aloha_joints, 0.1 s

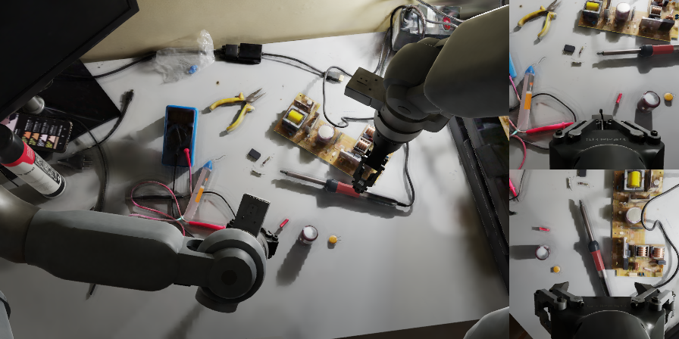R joints -115 -73 36 109 113 -25 -16, 375 -249 129, -6 3 -100, 76 -64 -6, 101. L joints 4 -62 75 -123 -121 9 -77, 305 -38 65, 36 -19 -91, -46 -89 0, 3. Camera 88 -4 999, 34 -4 -94, -12 -99 0
[0.064, -1.090, 1.303, -2.146, -2.107, 0.160, -1.338, 0.03, -2.010, -1.282, 0.630, 1.907, 1.977, -0.439, -0.283, 1.00]

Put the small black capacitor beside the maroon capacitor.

[0.063, -1.173, 1.335, -2.107, -2.103, 0.154, -1.332, 0.00, -2.010, -1.282, 0.630, 1.907, 1.977, -0.439, -0.283, 1.00]
